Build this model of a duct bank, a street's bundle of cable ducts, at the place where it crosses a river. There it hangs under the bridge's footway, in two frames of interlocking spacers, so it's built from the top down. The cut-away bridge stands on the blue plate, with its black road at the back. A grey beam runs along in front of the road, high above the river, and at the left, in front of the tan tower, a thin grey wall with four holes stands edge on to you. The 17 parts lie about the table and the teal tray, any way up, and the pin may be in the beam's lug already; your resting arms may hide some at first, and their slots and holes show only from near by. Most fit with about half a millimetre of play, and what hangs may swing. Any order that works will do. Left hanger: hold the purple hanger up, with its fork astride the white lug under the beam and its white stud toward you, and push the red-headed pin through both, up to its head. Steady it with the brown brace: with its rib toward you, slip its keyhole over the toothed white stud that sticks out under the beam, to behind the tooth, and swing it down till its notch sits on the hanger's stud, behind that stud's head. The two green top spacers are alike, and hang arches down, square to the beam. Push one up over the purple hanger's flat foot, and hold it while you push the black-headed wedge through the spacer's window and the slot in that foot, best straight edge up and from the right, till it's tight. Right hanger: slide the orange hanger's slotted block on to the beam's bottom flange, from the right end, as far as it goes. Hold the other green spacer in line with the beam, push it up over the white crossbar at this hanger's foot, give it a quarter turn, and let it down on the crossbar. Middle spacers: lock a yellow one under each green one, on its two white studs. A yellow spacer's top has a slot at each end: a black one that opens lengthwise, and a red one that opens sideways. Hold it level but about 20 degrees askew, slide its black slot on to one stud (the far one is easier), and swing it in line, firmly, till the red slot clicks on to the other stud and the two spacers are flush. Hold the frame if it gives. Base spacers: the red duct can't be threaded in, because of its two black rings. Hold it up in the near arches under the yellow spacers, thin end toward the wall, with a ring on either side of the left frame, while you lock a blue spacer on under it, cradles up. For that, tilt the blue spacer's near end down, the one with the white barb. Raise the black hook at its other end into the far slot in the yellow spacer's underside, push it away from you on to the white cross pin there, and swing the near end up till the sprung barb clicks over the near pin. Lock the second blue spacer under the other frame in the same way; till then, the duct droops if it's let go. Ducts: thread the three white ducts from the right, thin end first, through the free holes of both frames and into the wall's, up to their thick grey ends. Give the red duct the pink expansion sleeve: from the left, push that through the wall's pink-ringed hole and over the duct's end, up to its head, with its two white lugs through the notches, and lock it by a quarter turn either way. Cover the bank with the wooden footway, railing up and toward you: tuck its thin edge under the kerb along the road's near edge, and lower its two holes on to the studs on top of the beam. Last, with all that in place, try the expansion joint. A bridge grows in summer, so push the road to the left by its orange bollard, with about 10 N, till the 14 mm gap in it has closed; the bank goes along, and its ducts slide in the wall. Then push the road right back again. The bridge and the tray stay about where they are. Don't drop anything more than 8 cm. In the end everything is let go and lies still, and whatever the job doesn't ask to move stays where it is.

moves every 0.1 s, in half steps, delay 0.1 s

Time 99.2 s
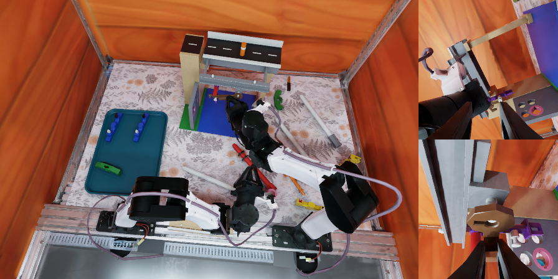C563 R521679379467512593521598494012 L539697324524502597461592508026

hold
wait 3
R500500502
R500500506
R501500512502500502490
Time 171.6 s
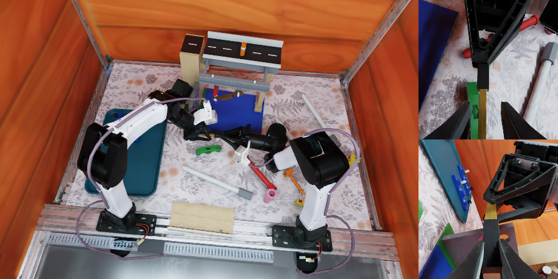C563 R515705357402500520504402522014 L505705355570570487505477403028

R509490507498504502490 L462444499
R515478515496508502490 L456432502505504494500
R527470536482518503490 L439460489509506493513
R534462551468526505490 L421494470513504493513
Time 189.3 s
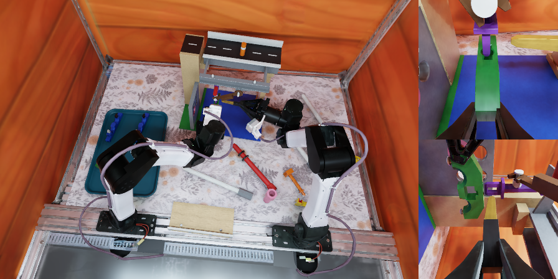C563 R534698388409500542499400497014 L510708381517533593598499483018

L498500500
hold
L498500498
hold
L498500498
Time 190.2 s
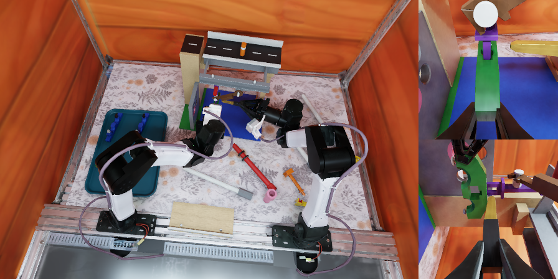C563 R534698388409500542499400497014 L510707381517533593598498483018

hold
L498502498
L500500498
L500498500
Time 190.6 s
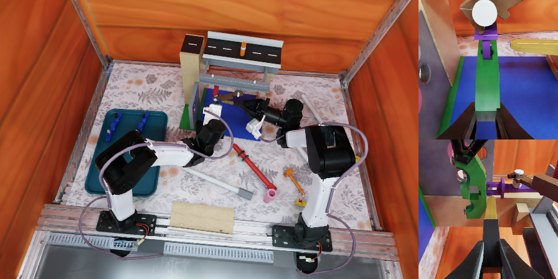C563 R534698388409500542499400497014 L510707381517534593598499483018

hold
L500496500
L500496500
L500496500
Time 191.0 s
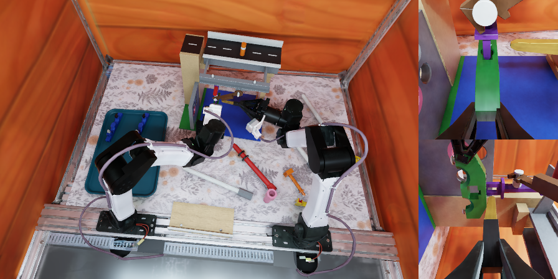C563 R534698388409500542499400497014 L510707381517534593598499483018

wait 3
L500496500
L500492500
L500486500
L500482500
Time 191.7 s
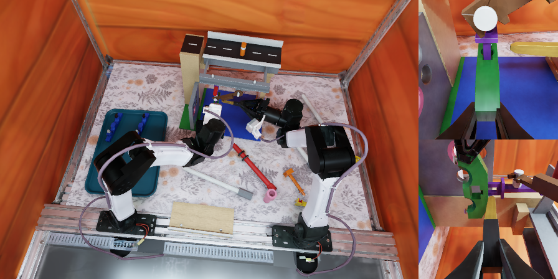C563 R534698388409500542499400497014 L510706381517534593598499483018

L500486500
L500486498
L500486498
L500486500
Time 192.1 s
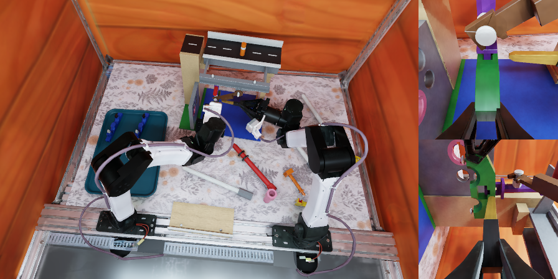C563 R534698388409500542499400497014 L510704381517534593598499483018

L500488500
L500492500
L500496500
L500496500
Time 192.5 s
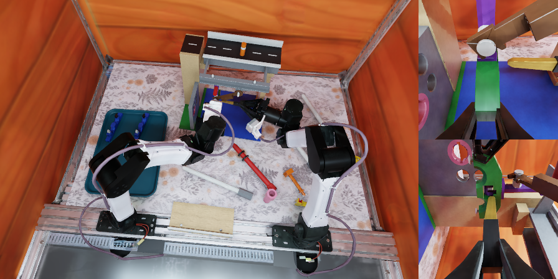C563 R534698388409500542499400497014 L510702381517534593598499483018

L500496500
hold
hold
hold
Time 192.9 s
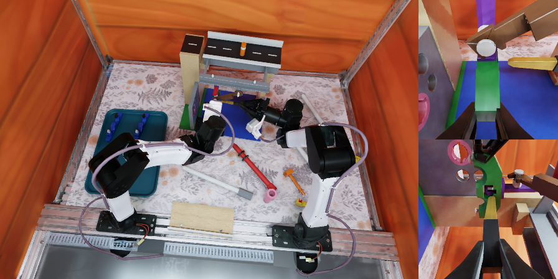C563 R534698388409500542499400497014 L509702381516534593598500483018

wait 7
R494500502
R488500503
R484500505502500500490
R484500505
R489500507
R493500509
R495498510
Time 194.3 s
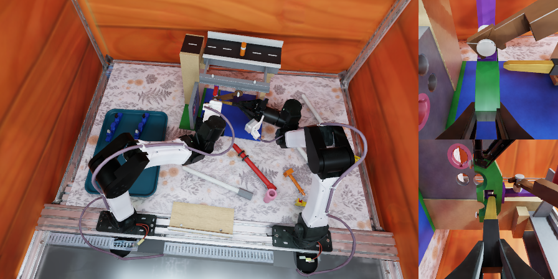C563 R532698387409500541499400497014 L509702381516534593598499483018

R495498510
R497498510
R497498510
R497500510
R499500508
R498502506
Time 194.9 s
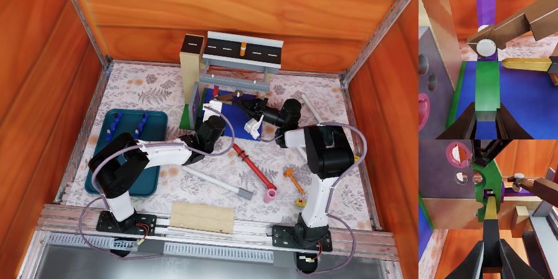C563 R532698388409499541499400496014 L509702381516534593598499483018

hold
hold
hold
hold
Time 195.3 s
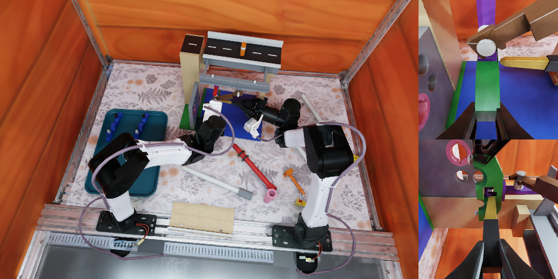C563 R532698388409499542499400496014 L509702381516534593598499483018

hold
R500500498500498498490
R500500494
R500500494
R500502494
R498502496
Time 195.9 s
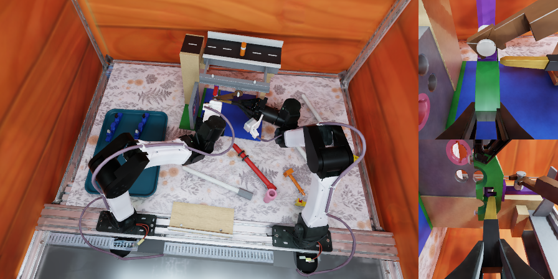C563 R532698389409499542498400494014 L509702381516534593598499483018

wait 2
R498502498
hold
R498500498
R496500498
R496498498
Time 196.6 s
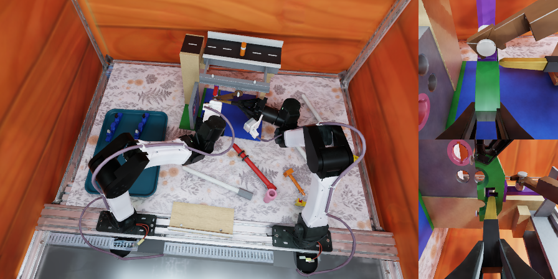C563 R531699388409500542498400496014 L509702381516534593598499483018

R496496498
R498496498
R498496498
R498496500
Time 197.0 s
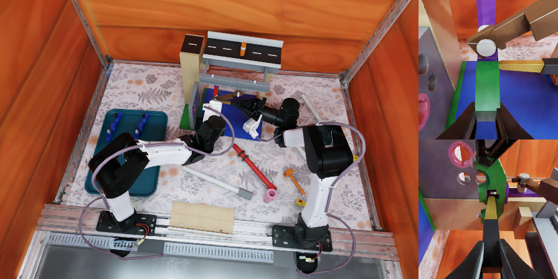C563 R531699388409500541498400496014 L509702381516534593598499483018

R498496500
R498496500
R498496500
R498496500
R498496502
R498496502
R498496502
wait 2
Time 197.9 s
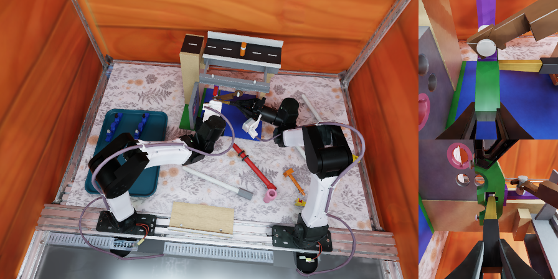C563 R530699388409500540498400496014 L509702381516534593598499483018

R498500502
hold
hold
hold
R498500502
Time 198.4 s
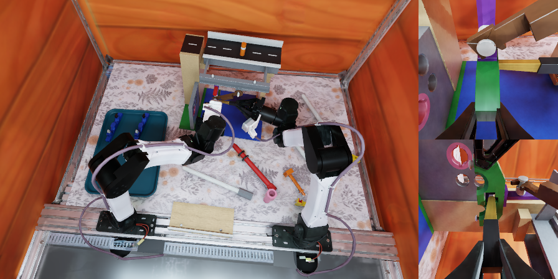C563 R530699388409500541498400496014 L509702381516534593598499483018

hold
R498500500
R496502500
hold
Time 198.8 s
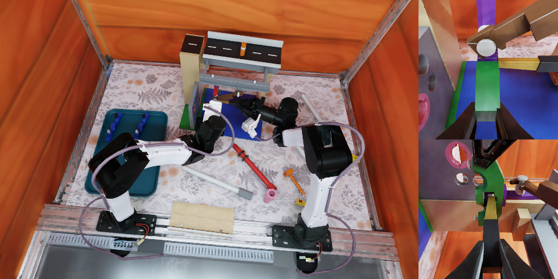C563 R529698389409500541498400496014 L509702381516534593598499483018

hold
R498502500
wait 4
R494502500
R488502501
R484500501
R482502503
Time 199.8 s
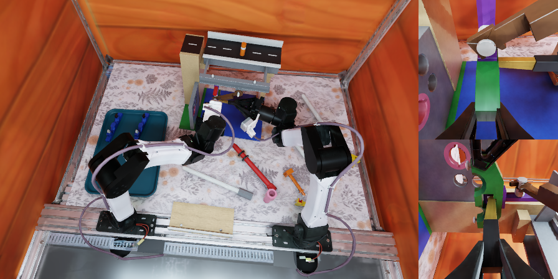C563 R528698389409500541498400495014 L509702381516534593599499483018

R482504503
R486504501
R486504501
R484502503
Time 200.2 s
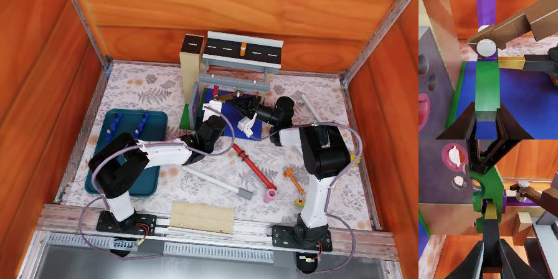C563 R526698389409500542498400496014 L509702381516534593599499483018

R480502504
R484502503
R484502501
R484502501
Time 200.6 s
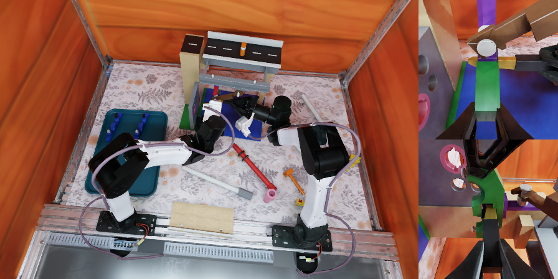C563 R524698390409501542498400497014 L509702381516534593599499483018

R486502501
R490502501
R494502500
R494502500
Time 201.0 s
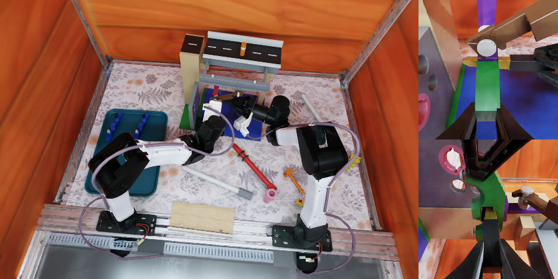C563 R522698390409501542498400497014 L509702381516534593599499483018

R496502500
hold
hold
hold
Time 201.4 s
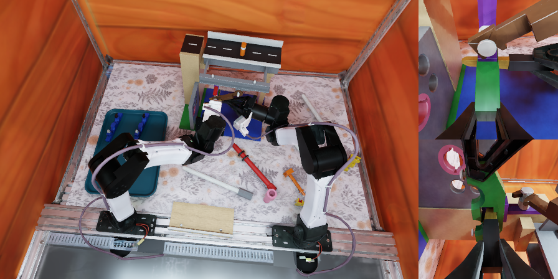C563 R522698390409501542498400496014 L509702381516534593599499483018

hold
hold
hold
R491500491498496502490
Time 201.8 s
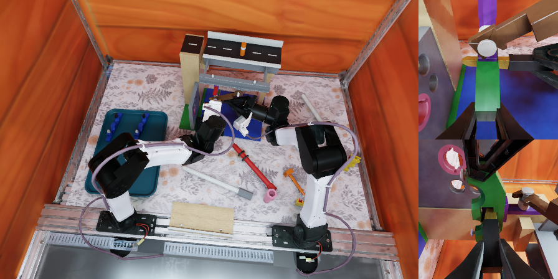C563 R522698390409500541498400496014 L509702381516534593599499483018

R485498485500492502490
R485498485500492502490
R480496482500490500490
R476494480500490500490
R472494476500488500490
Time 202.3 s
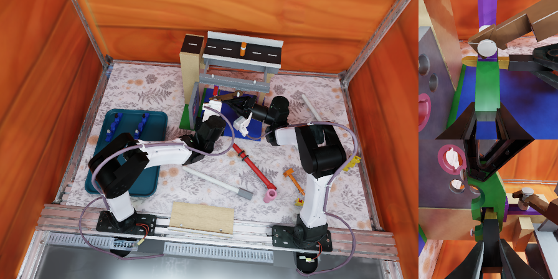C563 R522698390409500541498400495014 L509702381516534593599499483018

R468492473500486500490
R468492473500486500490
R464492471500484500490
R459492469500484502490
R459490469500484502490
R461492469500484500490
R461492469500484500490
R461492469500484500490
R461492469500484500490
R461492469500484502490
R461492469500484500490
R461492469500484500490
R478490480498494502490 L488530497495498506490
R497490492494504502490 L473560494489496515490
R502492498494506502532 L465576491486494521490
R506494500494508502532 L457590485482494526490
R506494500494508502524 L459590485480494526517
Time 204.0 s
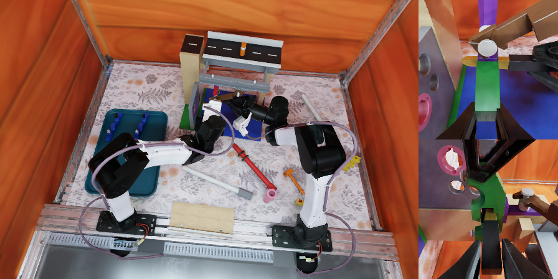C563 R522698390409500541498400495020 L509702381516534593599500484018

R512494503494508502500 L459590485480494526517
R514494503494508502500 L459588485480494526515
R514494501494506500500 L459590485480494526500
R517488493498502502500 L462590483480494526500
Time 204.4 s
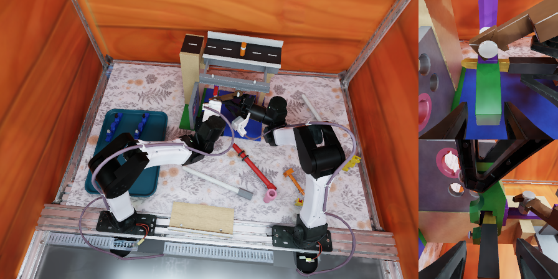C563 R520698390409499541499400496045 L509702381516534593599499483034

R521482484502500502500 L464588481480496526500
R540484475 L465566469484496523500
R557486463 L465548459486496519500
R571492464492508501500 L463538441486496519500
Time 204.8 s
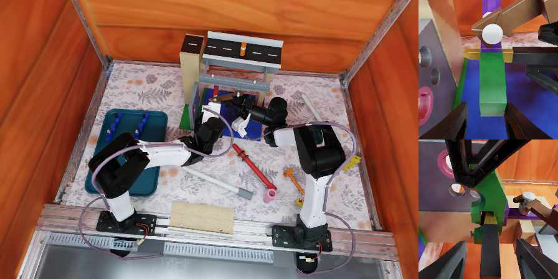C563 R521699389409500542499400496045 L508705380515536592599501483034

R576494468486516501500 L460522431489494517500
R565498457474522502500 L459524445489492517500
R560506451464530503500 L457538463490490521500
R563518441450542504500 L456552479488490523500
